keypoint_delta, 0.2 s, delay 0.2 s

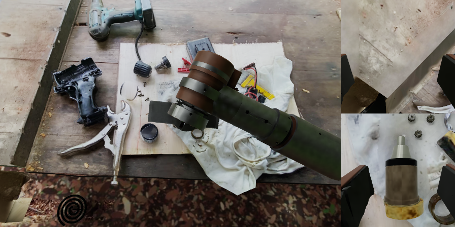R 38 538 238, 3 91 42, 99 1 -10, 56. L -472 435 216, -1 96 28, 74 -18 64, 72. Camera 599, 1 91 40, 100 -2 0

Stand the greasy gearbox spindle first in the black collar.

R501522504506500499496500500 L500500500500500500500500500
